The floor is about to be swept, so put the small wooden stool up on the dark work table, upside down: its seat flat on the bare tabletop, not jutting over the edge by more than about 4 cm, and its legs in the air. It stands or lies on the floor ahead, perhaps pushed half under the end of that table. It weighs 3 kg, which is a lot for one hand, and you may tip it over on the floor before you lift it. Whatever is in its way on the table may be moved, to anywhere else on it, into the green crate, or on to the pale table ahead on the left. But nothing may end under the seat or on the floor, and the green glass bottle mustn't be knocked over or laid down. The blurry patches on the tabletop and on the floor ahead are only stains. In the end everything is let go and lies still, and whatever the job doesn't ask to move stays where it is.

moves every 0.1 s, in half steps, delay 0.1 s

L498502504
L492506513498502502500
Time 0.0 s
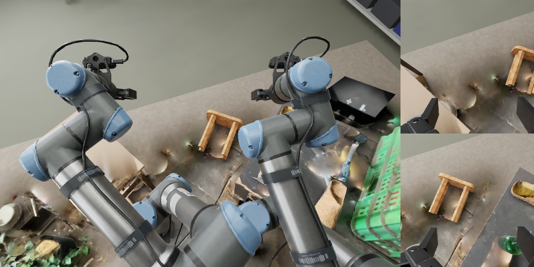C562 R556653372502588547600498500088 L423650371498586551600502502087

L483514528
L475524545496504504500
L467534561495504505500
L465548576493506507500
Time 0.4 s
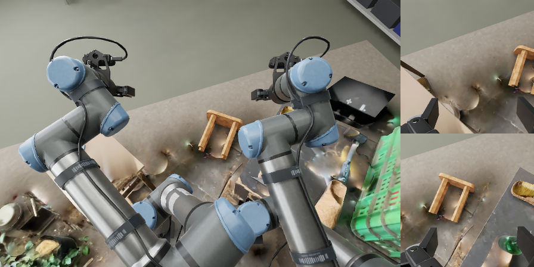C562 R556653372502588547600498500088 L420653377497587549600503500087

L465560593493508509500
L471576609493508511500
L480592622492508513500
L493608632492508513500
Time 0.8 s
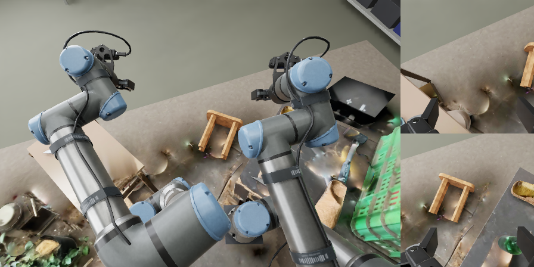C562 R556653372502588547600498500088 L414664394494589546599509495087

L508626640492510513500
L526642644494512515500
L546656642496512518500
L569674635496510518500
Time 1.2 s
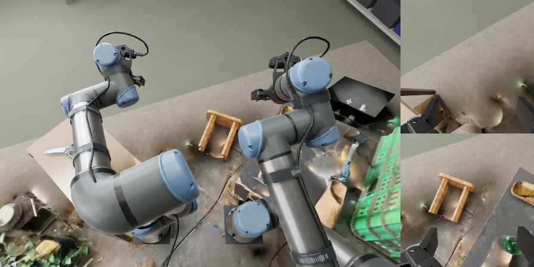C562 R556653372502588547600498500088 L416687420488590543598518488087

L590690623498510518500
L608700609500510518500
L625706587502512520500
L640714563502512518500
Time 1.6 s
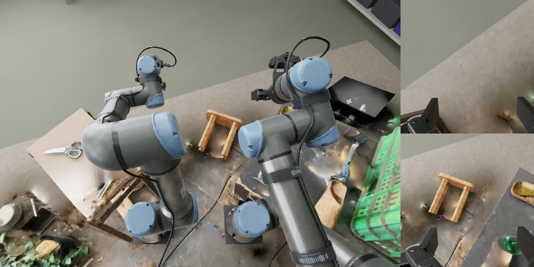C562 R556653372502588547600498500088 L429717440482588543594528482087

L649714535506512519500
L652712510508510517500
L649708481508510517500
L642702454508510515500
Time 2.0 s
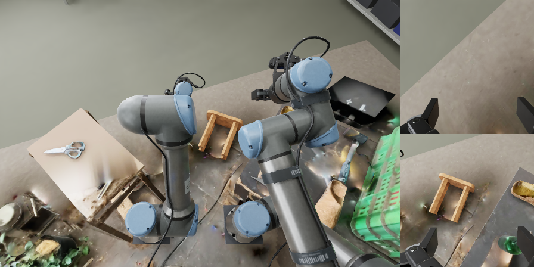C562 R556653372502588547600498500088 L456755448475584547589540477087

L632688435510510515500
L621676415511510513500
L604662401511510513500
L587644395511508511500
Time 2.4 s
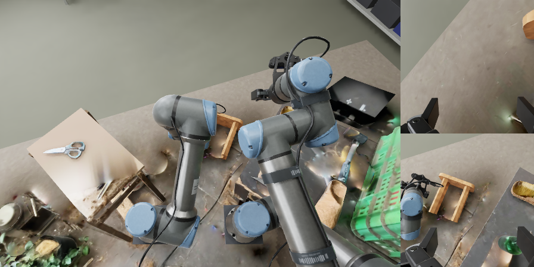C562 R556653372502588547600498500088 L483794436470578555582550474087

L571626391511508509500
L554608396511506507500
L542592400509506505500
L528576413509506505500
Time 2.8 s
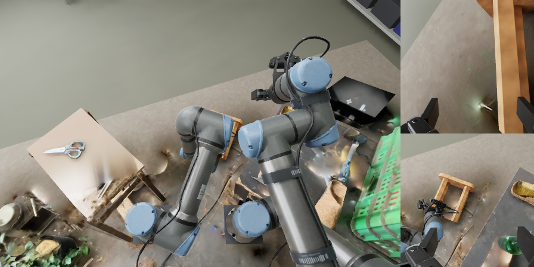C562 R556653372502588547600498500088 L495816417468572562578557474087

L520556428507506505500
L510542445506504503500
L506524466
L502510486
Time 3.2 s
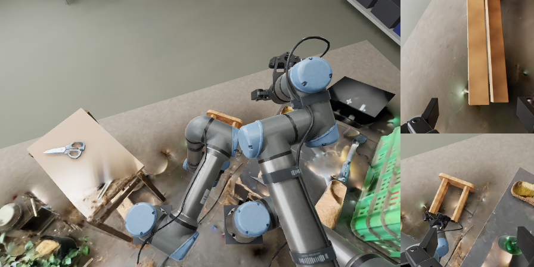C562 R556653372502588547600498500088 L499826404469568566576560474087

L501502494
hold
hold
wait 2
L495510507500500502468
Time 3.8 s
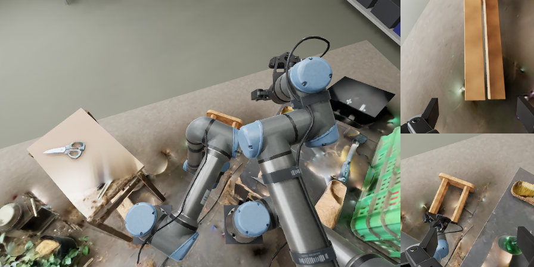C562 R556653372502588547600498500088 L499827403469568566576560474087

L492518517500500500468
L489524523500500500470
L490522521500500500486
L492514513
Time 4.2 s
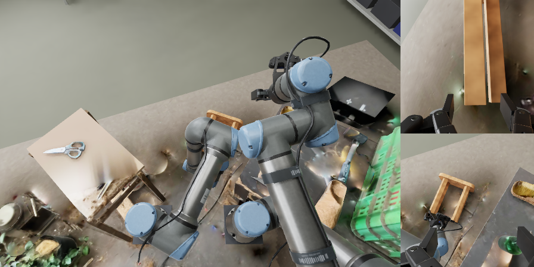C562 R556653372502588547600498500088 L498829406469568566576560474055

L492512513
L492512513
L492516517
L492514515
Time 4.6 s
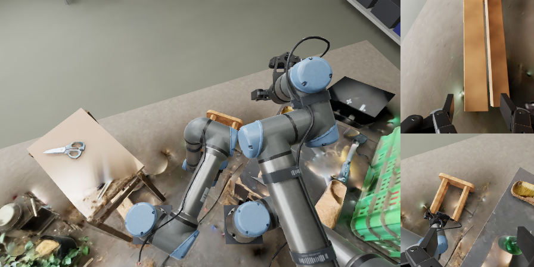C562 R556653372502588547600498500088 L497832408469568566576560474055

L492514513
L495512511
L495510509
L495508509
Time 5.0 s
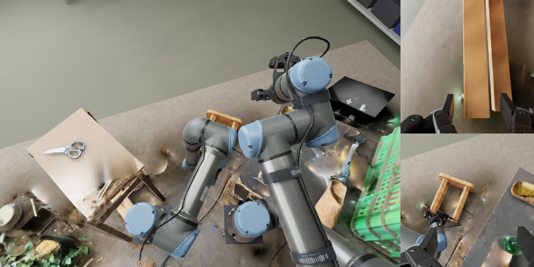C562 R556653372502588547600498500088 L496834410469568566576560474055

L495510507
L495508507
L495508507
L495508507
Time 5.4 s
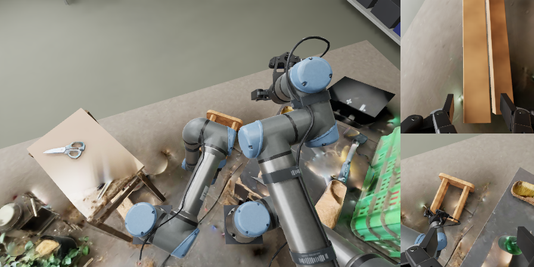C562 R556653372502588547600498500088 L495835411469568566576560474055

L497508508
L497506506
L495506505
L495506505
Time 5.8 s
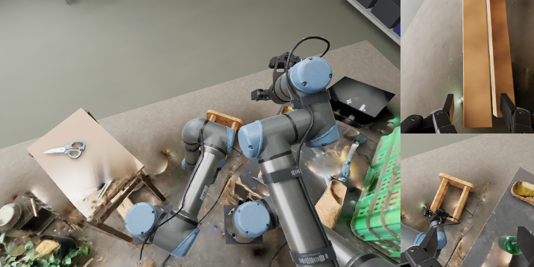C562 R556653372502588547600498500088 L495836413469568566576560474055

L497506506
L498504504
L498504504
L496504504
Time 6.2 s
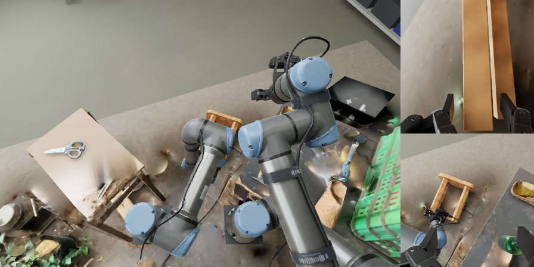C562 R556653372502588547600498500088 L494837413469568566576560474055

L497504506
L498506504
L497506506
L496506504
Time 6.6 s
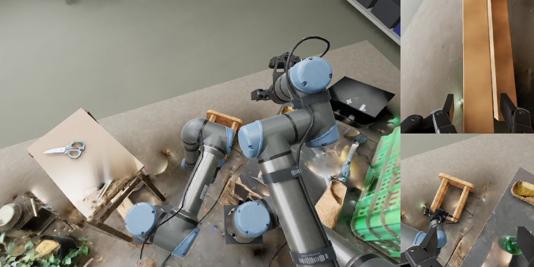C562 R556653372502588547600498500088 L494838414469568566576560474055

L495504505
L498504502
hold
hold
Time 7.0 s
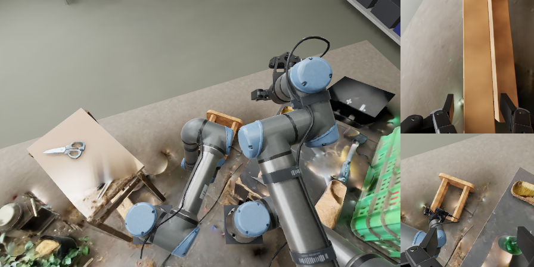C562 R556653372502588547600498500088 L494838414469568566576560474055

hold
hold
L500500502500500500460
L500500502500500500460
L500500500500500500460
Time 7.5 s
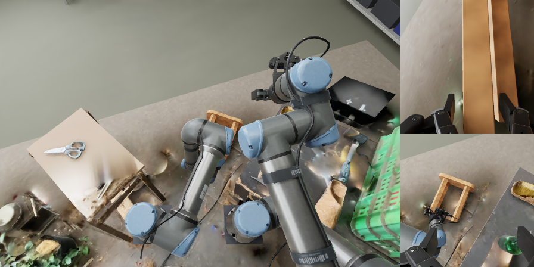C562 R556653372502588547600498500088 L494838414469568566576560474054

L500500500500500500462
L498500500500500500468
L500500500500500500468
L500500500500500500468
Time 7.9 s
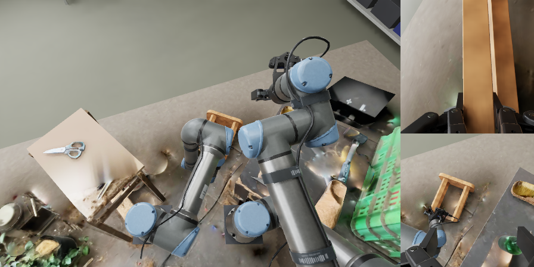C562 R556653372502588547600498500088 L494838415469568566576560474032

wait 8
L498496498
L496492498
L492484497498502502490
L490476499498504502490
L488466499496506502490
L488460499496506502490
